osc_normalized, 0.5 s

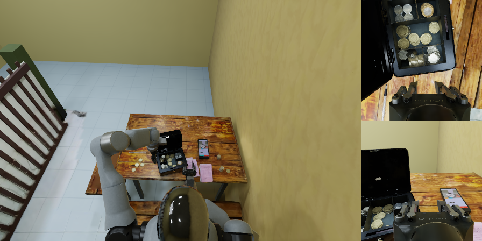R 501 -56 122, 95 -1 -30, -1 -100 0, 39. L 511 186 105, 0 0 -100, -99 -15 0, 38. Camera -117 16 1252, 66 0 -75, 3 -100 3

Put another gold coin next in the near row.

[0.000, 0.000, 0.000, 0.000, 0.000, 0.000, 0.22, 0.060, -0.346, -0.014, -0.003, -0.010, 0.069, 0.25]
